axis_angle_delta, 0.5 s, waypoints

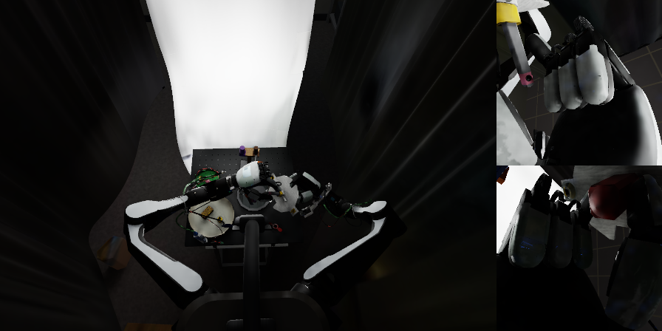R 351 -138 212, -36 77 53, -91 -42 -1, 26, tips 40 97 68, 43 48 76, 23 76 1, 39 72 -12, 53 71 -25. L 333 -88 255, -66 -70 -28, 28 -57 77, 31, tips 33 -102 76, 36 -48 83, 15 -76 10, 30 -76 -4, 44 -76 -15. Camera -127 35 1157, 54 -3 -84, -4 -100 1

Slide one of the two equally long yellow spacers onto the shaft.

right position: 0.0 0.0 0.0; rotation: 0.94 0.18 0.28 0.1; gripper: 0.0; thumb: 0.0 0.0 0.0; index: 0.0 0.0 0.0
left position: 0.6 -1.9 -1.6; rotation: -0.37 -0.10 -0.92 0.4; gripper: 3.7; thumb: 0.0 0.1 0.0; index: 0.0 0.0 0.0; middle: 0.0 0.0 0.0; ring: 0.0 0.0 0.0
